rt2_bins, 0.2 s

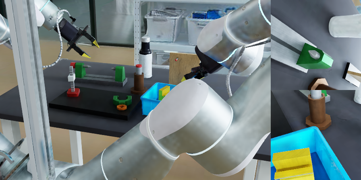R 581 -266 125, 32 63 -71, 86 -51 -6, 68. L 697 177 171, 28 -68 -67, 34 -59 74, 53. Camera -563 -394 560, 88 27 -39, 29 -96 -1

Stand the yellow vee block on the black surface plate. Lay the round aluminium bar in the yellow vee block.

0 112 131 122 122 119 149 51 130 107 128 112 175 145 99
